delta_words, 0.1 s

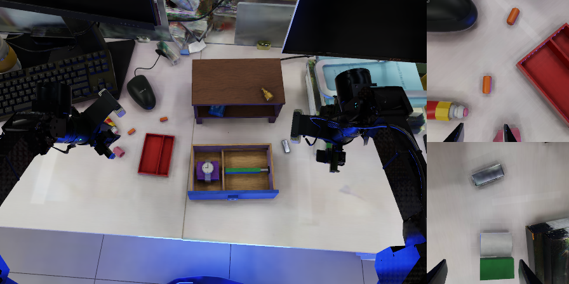R 257 680 273, -8 99 12, 16 -11 98, 60. L -254 702 307, 37 86 34, 67 0 -74, 31. Camera 769, 0 93 37, 100 0 0

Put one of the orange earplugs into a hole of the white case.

R right 22 down 7 away 8 cw 2 tipright 6 open 1 L right 0 close 1
